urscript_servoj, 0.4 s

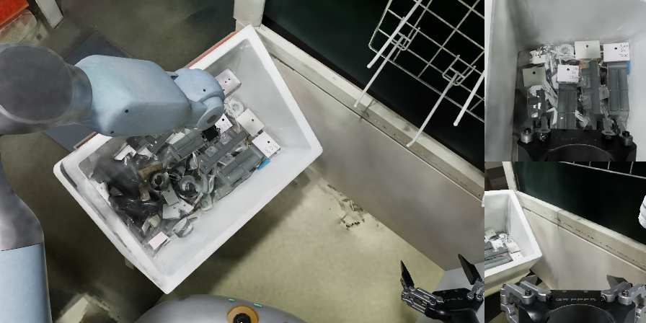R joints -110 77 71 136 18 -33 -39, 303 -316 576, 78 25 -57, 29 -96 -2, 104. L joints 131 75 -59 -88 -130 32 -16, 513 151 437, 15 7 -99, -64 -75 -15, 55. Camera 164 -2 1520, 26 5 -96, 18 -98 0
servoj([-1.9239, 1.3399, 1.2371, 2.3746, 0.3219, -0.5775, -0.6809]) # right
rq_move(0) # right
servoj([2.2801, 1.3168, -1.0301, -1.5296, -2.2700, 0.5669, -0.2792]) # left
rq_move(120) # left

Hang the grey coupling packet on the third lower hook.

servoj([2.3708, 1.3735, -0.9870, -1.4095, -2.2523, 0.5646, -0.2191]) # left
rq_move(122) # left
